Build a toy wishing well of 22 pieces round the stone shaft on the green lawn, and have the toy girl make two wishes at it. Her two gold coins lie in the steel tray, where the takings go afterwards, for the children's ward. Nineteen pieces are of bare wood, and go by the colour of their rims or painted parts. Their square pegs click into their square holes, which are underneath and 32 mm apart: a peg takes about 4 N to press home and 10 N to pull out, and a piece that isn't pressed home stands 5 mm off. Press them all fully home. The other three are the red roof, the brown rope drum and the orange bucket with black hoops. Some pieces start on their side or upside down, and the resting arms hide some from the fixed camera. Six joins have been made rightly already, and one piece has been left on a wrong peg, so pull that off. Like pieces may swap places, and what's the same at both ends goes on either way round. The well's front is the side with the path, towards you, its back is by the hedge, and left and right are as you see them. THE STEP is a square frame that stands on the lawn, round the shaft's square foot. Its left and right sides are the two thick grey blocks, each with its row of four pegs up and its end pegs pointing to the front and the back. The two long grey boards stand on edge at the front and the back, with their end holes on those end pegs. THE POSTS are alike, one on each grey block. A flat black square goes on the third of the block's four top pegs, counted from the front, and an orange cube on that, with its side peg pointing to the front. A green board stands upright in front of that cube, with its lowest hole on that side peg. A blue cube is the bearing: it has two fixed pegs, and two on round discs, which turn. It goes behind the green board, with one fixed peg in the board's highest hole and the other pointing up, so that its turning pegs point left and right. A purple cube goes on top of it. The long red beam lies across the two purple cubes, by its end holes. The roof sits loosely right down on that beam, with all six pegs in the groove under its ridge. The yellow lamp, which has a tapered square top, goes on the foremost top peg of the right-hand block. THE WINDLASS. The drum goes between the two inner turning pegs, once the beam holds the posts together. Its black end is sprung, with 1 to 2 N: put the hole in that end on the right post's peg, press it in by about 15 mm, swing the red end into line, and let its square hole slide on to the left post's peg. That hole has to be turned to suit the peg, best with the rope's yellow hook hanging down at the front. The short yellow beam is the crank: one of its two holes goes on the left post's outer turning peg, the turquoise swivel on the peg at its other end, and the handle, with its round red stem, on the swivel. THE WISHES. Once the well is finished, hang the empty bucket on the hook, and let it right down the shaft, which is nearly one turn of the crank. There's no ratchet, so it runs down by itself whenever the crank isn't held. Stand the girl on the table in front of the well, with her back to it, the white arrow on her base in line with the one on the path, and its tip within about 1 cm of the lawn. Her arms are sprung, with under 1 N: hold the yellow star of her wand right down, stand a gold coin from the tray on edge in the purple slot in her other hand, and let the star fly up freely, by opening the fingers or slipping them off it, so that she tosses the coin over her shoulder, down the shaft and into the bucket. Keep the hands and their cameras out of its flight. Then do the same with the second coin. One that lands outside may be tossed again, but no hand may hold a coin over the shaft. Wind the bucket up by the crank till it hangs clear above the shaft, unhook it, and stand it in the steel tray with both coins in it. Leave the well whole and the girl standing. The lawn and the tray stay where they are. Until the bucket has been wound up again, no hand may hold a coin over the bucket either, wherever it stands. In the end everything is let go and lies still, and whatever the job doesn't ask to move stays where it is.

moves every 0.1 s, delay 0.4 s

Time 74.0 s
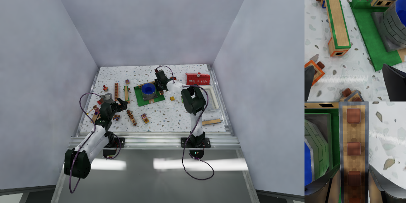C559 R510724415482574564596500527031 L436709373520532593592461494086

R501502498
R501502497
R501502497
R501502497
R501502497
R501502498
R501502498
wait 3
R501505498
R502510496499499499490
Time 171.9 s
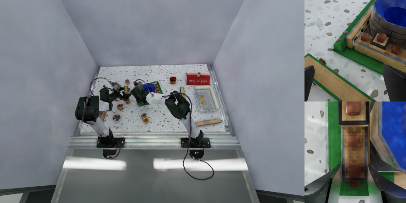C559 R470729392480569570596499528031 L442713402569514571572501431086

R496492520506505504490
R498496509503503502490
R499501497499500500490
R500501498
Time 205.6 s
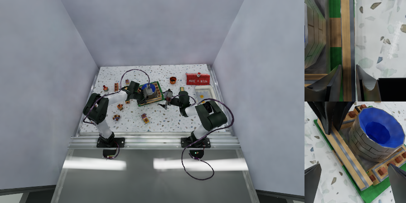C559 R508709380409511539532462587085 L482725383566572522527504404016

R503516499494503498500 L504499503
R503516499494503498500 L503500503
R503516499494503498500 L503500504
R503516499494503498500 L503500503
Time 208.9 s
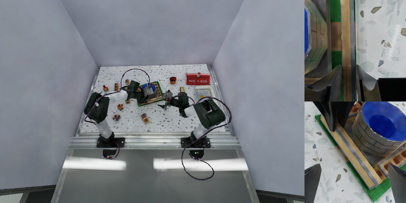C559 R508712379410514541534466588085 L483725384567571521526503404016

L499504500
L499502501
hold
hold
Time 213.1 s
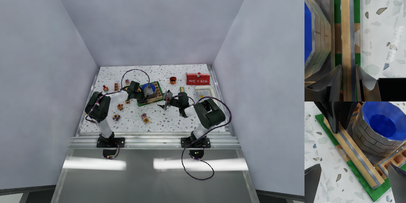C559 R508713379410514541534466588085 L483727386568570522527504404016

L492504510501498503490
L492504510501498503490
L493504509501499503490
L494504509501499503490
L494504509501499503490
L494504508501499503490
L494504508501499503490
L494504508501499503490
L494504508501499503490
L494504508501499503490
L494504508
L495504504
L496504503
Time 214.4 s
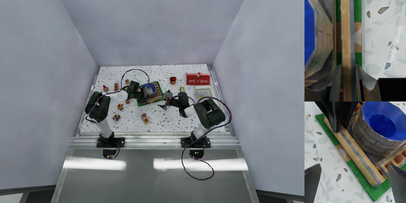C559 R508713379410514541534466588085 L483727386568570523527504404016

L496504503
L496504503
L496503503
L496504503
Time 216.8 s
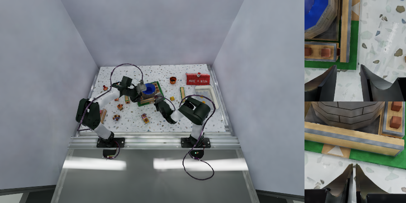C559 R501728383463529588591492541003 L469711380561575524534502406028

R486492509507510508500 L432490480493450503500
R487489517505506507500 L436489489497449501500
R489486516504504506500 L440488493499450499500
R493487512504503505500 L442486496502452498500
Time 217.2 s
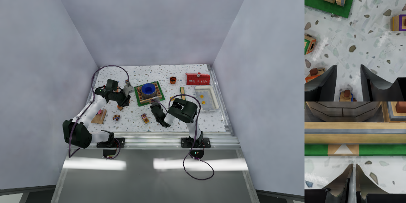C559 R497733381478523595597494524003 L448700367549580535559500419028

R496489508503502504500 L449485495504456497500
R496491506503502503500 L454482495505460497500
R496490506503502503500 L464482494506467497500
R496490506503502503500 L471483495506473497500
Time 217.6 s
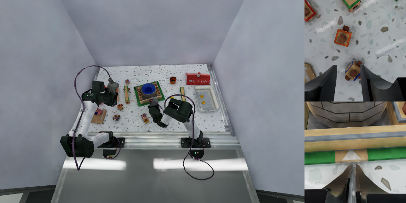C559 R494733383481520596598497520003 L426695367522581555591504458028

R495489506503502504500 L481485495505481497500
R495489506503502504500 L489487496505486497500
R495489506503502504500 L497488497505492497500
R495489506503502504500 L502491497504496497500
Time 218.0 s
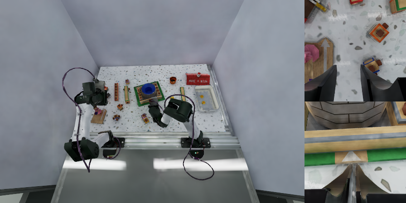C559 R494733383482520596598496519003 L410692366498579561600505496028

R495489506503502503500 L504492498504498497500
R496490505503502503500 L505493498503498497500
R498492504502502503500 L506493498503499497500
R498492504502502503500 L506493498503499497500
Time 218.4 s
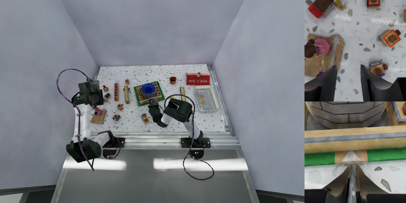C559 R494733383482520596598497519003 L405690366490578562599505510028

R498492504502502502500 L506493499503499497500
R498492504502502502500 L506493499503499497500
R498492504502502502500 L506493499503499497500
R499492504502502502500 L506493498503499497500
R498492504502502502500 L506493498503499497500
R498492504502502502500 L505494499503499498500
R498492504502502502500 L505495499503500498500
R498492504502502502500 L505495499503500498500
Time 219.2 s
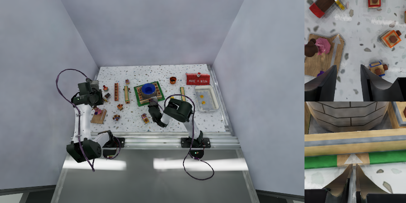C559 R493733384481519596598497519003 L405690366490577562599505511028

R498492504502502502500 L505495499502500498500
R499493504502501502500 L505496499
R500495502 L505496499
R501497501 L505496499
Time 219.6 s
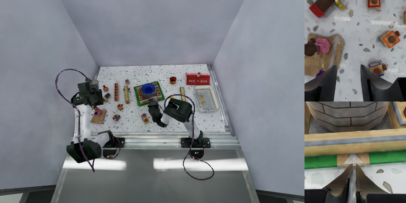C559 R493733384482519596598497519003 L405689366489577563599504512028

R501497501 L505496499
R501498501 L505496499
R501498501 L505496500
R501498501 L505496500
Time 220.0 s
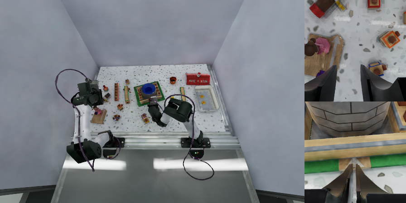C559 R492731385482518597598499518003 L405689365489577563599504512028

L504496499
L504497499
L504497499
R499494502 L504497499
R497489504501500501500 L504497499
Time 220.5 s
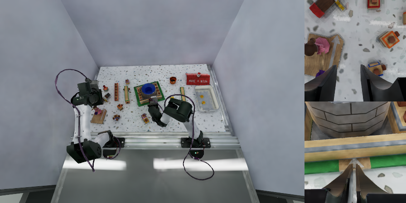C559 R492731385482517597598499518003 L405689365489577563599504512028

R497494505 L504497499
R497498506500500499500 L504497500
R498500506 L504497499
R497501506 L504497499
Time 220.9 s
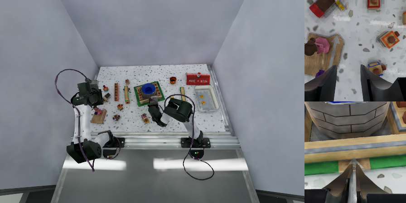C559 R492731385482517597598499518003 L405689365489577563599504512028

R498503505 L504497499
R497505504499498497500 L503497500
R496502505499498499500 L503497500
R495498507500498501500 L503497500
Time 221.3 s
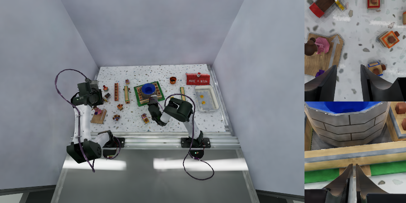C559 R492729387483515597599501517003 L405689365489577563599504512028

R494493511502499503500 L503498500
R493488514503499505500 L503498500
R493483517504500507500 L502498500
R492477521505500510500 L502498500
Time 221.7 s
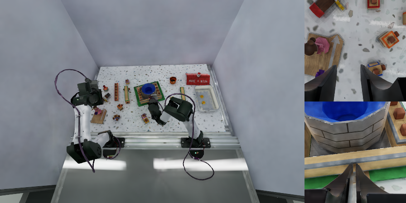C559 R492728389484515598599502515003 L405688365489577563599503512028

R493477521505500510500 L502498500
R492477520505500510500 L503498500
R494486515503500506500 L503498500
R495494510501499502500 L503498500
R497500500500498500500 L502499500
R499505490498497497500 L502499500
R500505491498497497500 L502499500
R500505491498497497500 L502499500
R500506495498497497500 L502499500
R498507497498497497500 L502499500
R498507497498497497500
R498507496498497497500
R498507496498497497500
R498507496498497497500
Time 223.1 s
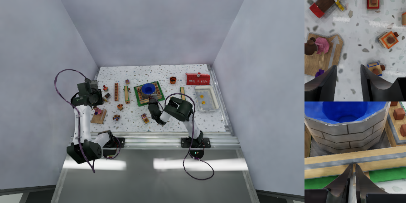C559 R492728389484515598599502515002 L405688365489576564599503513028

R498507496498497497500
R498507496498497497500
R498507497498498497500
R499507497498498497500
R499506497498498497500
R499504497
R499504497
R499503498
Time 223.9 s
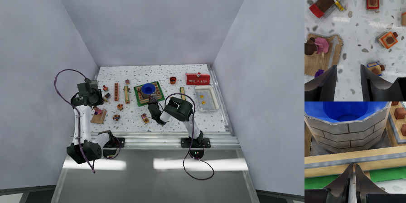C559 R492729389484515598599501516002 L405688365489576564599503513028

R499502498
R499502498
R500502498
R500501498
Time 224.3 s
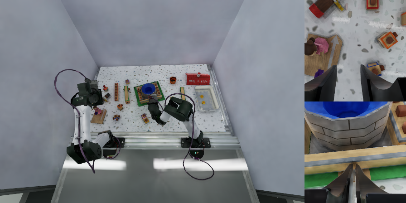C559 R492730389483516597599500517002 L405688365490576564599503513028

R499501498
R500501498
R500501498
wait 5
R499495504502501502500
R499490509503503504500
R497484513505504507500
R496478518507505510500
R495472521508505512500
R495469523509506514500
R495469523509506514500
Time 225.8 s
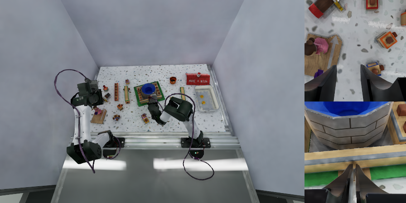C559 R492730389483517597598499518002 L405688365490576564599503513028

R495469523509506514500
R495479516506504510500
R495489510504503505500
R499496501501500503500
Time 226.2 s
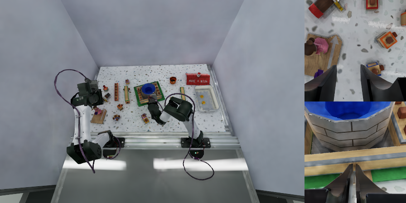C559 R491729389483516597598500517002 L405688365490576564599503513028

R503502493498498500500
R503502493
R505501495499500500500
R499494500
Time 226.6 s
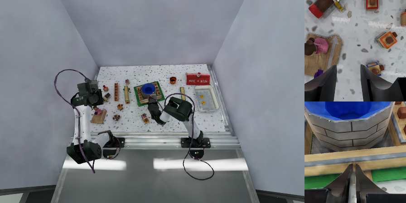C559 R491729389483516597599500517002 L405688365490576564599503513028

R496491503502501504500
R496491503502501504500
R496491503502501504500
R496491503502501504500
